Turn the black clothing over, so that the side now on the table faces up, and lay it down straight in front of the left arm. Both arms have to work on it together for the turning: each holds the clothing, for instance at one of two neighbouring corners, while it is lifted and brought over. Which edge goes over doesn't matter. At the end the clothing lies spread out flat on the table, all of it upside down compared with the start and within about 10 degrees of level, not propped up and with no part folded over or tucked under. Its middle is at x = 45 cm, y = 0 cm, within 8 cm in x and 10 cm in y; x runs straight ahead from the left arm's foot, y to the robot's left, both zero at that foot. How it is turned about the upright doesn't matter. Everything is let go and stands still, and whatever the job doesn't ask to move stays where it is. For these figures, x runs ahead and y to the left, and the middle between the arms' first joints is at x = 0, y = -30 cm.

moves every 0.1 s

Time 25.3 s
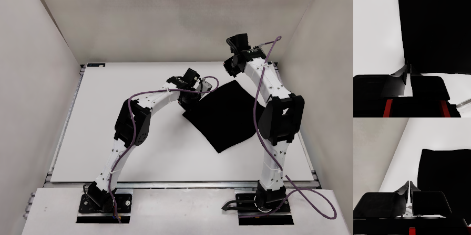C559 R559673417521574564553547429000 L512710387534589530563502423010

L501495501
L501495501
L501495501
L501495501
L501495501
L501495501
L501495501
L501495501
L501495501
L501496502
L501496502
L502496502
L502496502
L502496502
L502496502
L502496502
L502496502
L502496502
L502496502
L502496502
L502496502
L502496502
L502497502
L502497502
L502498502
L502498502
L502498502
L502498502
L502498502
L502498502
L502498502
L501498502
L502498502
L502498502
L502498502
L502498502
L501498502
L502498502
L502498502
L502498502
L502498502
L502498502
L501498502
L501498502
L501498502
L501498502
L502498502
L501498502
L501498502
L502498502
L502498502
L502498502
L501498502
L501498502
L501498502
L501498502
L501498502
L502498502
L502498502
L501498502
L501498502
L501498502
L502498501
L502498502
R503503493497501502540 L501492501501503500492
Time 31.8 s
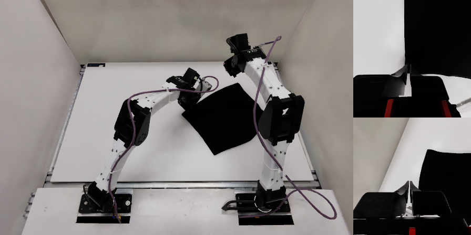C559 R559673417521574564553547429003 L512710387533589531563503423009

R506507487494503504540 L500487501501505500492
R511513476488505508540 L498478500501509500492
R515519466484507511539 L495473497500512500492
R516524459480508513534 L491472494499515500492
R514527454478509514521 L487473493498517500492
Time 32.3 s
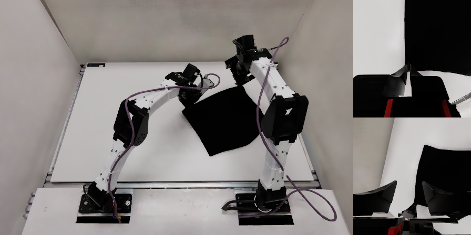C559 R564677412518582554544542421074 L513702387537588529554505416009

R511531453476509515500 L484479491498518501492
R508534453475509516500 L480484492498518501492
R506537456474510517500 L477492490498518502492
R505542458473510517500 L477497489497519502492
R502549462472510517500 L475506486496519502492
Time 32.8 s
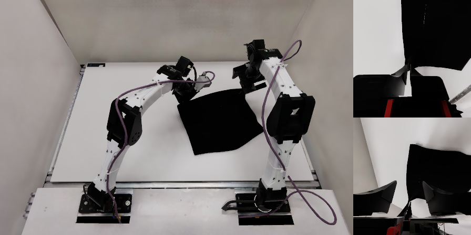C559 R570684401508594534529531409075 L507694387543587525537508408009

R500557465470510517500 L473514485495519502492
R497559469470510517500 L470523483495518503492
R496551473473509515500 L472524484495517502492
R495539478478508513500 L478521487496515501492
R494530482484506510500 L488519492497511500492
